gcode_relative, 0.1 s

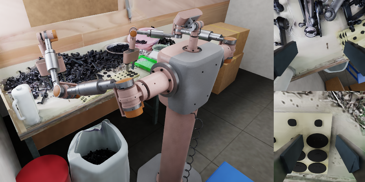R 575 -69 35, 9 5 -99, 12 -99 -4, 51. L 593 484 120, -1 -9 -100, -37 -93 9, 78. Camera -487 752 740, 63 -53 -56, -64 -77 0

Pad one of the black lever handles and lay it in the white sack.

T1 G91 G1 X0.0 Y0.0 Z0.0 A0.0 B0.0 C0.0 S51.6
T2 G91 G1 X7.5 Y15.3 Z-4.3 A0.7 B-0.5 C-1.9 S77.2
